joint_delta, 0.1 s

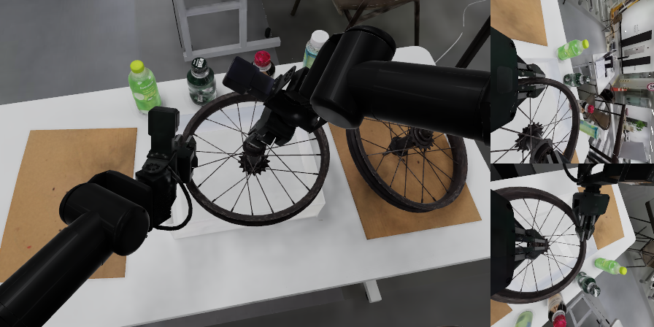R joints -93 -16 121 -64 -85 33 19, 576 -24 171, 20 40 -89, 90 -44 0, 9. L joints -42 32 -63 -79 65 20 26, 611 122 122, 79 -21 -58, -26 -97 0, 17. Camera 142 49 892, 46 -6 -88, -12 -99 0

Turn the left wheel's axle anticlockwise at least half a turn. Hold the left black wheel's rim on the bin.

R500514536531579437605491 L500500500500500500500483
